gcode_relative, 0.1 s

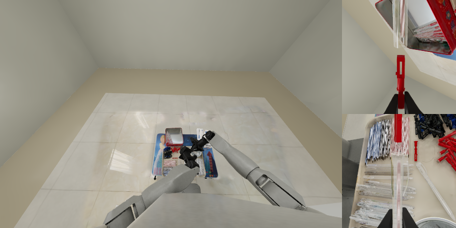R 415 -128 165, -33 64 -69, 92 7 -38, 9. L 423 -34 224, 79 23 -57, -59 53 -61, 6. Base. Camera 158 59 1029, 60 0 -80, 0 -100 0

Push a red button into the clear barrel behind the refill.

T1 G91 G1 X0.4 Y1.2 Z0.9 A0.0 B0.0 C0.0 S0.0
T2 G91 G1 X0.0 Y0.0 Z0.0 A0.0 B0.0 C0.0 S0.0
